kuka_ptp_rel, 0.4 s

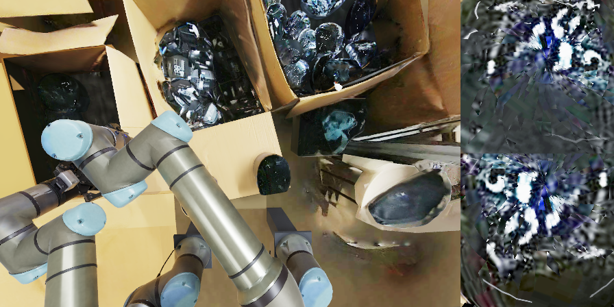R joints 128 -49 66 -106 -81 93, 483 376 447, -11 12 -99, 81 59 -2, 88. L joints 118 -83 119 -129 -108 263, 397 496 450, 18 -25 -95, -81 -59 0, 88. Camera 530 49 1089, -13 -1 -99, -3 -100 1

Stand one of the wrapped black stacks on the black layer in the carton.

R: PTP_REL {A1 1.39, A2 2.44, A3 -4.10, A4 1.51, A5 0.35, A6 1.92}
L: PTP_REL {A1 2.70, A2 1.75, A3 -2.09, A4 0.90, A5 -0.25, A6 3.30}
